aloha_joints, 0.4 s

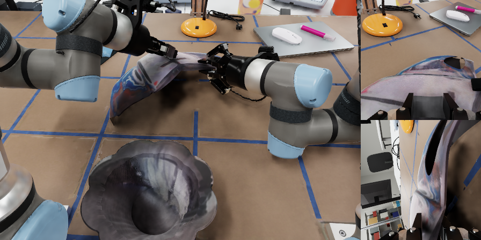R joints 99 -45 134 -246 -57 84, 507 -15 87, 67 65 -34, -33 -15 -93, 22. L joints -93 -112 -137 23 60 17, 526 83 115, 59 -53 -61, -58 -80 13, 39. Camera -68 11 481, 68 5 -73, 6 -100 -1
[-1.618, -1.953, -2.387, 0.401, 1.039, 0.290, 0.44, 1.723, -0.792, 2.337, -4.285, -0.991, 1.466, 0.25]

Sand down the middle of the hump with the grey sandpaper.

[-1.591, -1.959, -2.363, 0.358, 1.014, 0.305, 0.00, 1.723, -0.792, 2.337, -4.285, -0.991, 1.466, 0.00]
